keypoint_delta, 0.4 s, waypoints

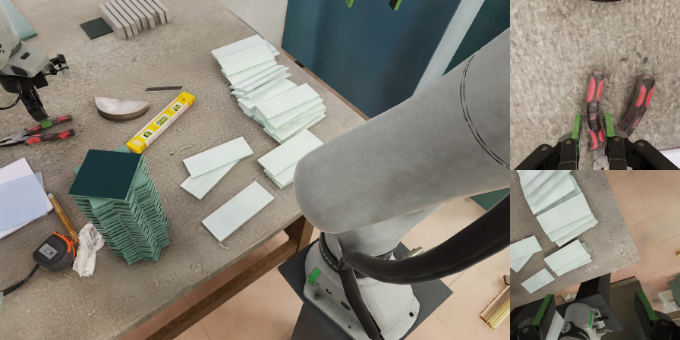R 228 388 684, -14 99 -7, 97 15 17, 91. L -536 681 665, 0 100 0, 53 0 -85, 29. Camera 710, 0 80 59, 100 -1 0

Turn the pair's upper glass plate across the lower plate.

R500500500 L545442488498500502503501495
